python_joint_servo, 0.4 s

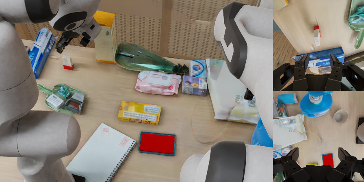R joints -1 -39 0 -154 0 113 44, 327 -254 309, -3 0 -100, -100 0 3, 85. L joints 13 7 -3 -139 50 145 22, 488 398 140, 6 46 -89, -99 15 1, 46. Camera -328 -112 1041, 59 16 -79, 27 -96 0
right.servo_j([-0.017, -0.688, -0.003, -2.683, 0.003, 1.964, 0.767])
right.gripper.move(0.085)
left.servo_j([0.227, 0.122, -0.046, -2.425, 0.879, 2.525, 0.389])
left.gripper.move(0.046)

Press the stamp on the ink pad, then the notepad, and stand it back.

left.servo_j([0.216, 0.172, -0.035, -2.411, 0.965, 2.538, 0.300])
